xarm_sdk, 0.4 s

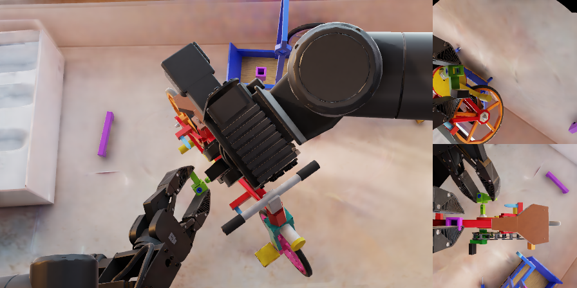R 355 13 256, 14 11 -98, 61 -80 0, 18. L 349 85 158, 78 -29 -56, 62 48 61, 46. Camera 159 0 909, 32 6 -94, 2 -100 -6
right.set_servo_cartesian([354.9, 13.4, 256.2, -180.0, -10.4, 37.2])
right.set_gripper_position(143)
left.set_servo_cartesian([348.9, 84.5, 158.2, 132.5, 33.7, 96.6])
left.set_gripper_position(361)

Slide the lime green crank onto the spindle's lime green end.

right.set_servo_cartesian([354.9, 13.5, 256.2, -180.0, -10.4, 37.2])
right.set_gripper_position(0)
left.set_servo_cartesian([351.4, 84.2, 158.3, 132.3, 33.7, 96.7])
left.set_gripper_position(0)
